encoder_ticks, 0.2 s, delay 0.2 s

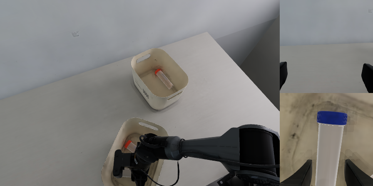R joints 46 112 -64 20 40 -29, 221 0 34, -6 24 -97, 86 -48 -17, 44. L joints -2 2 -8 0 16 7, 182 295 265, 99 -3 -10, -4 -99 -10, 99. Camera 146 29 754, 44 -25 -86, -49 -87 0
2574,3326,1324,2277,2504,1722,44,2023,2065,1957,2043,2229,2124,99

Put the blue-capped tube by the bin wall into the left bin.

2549,3284,1304,2246,2551,1695,44,2023,2065,1957,2043,2229,2124,99
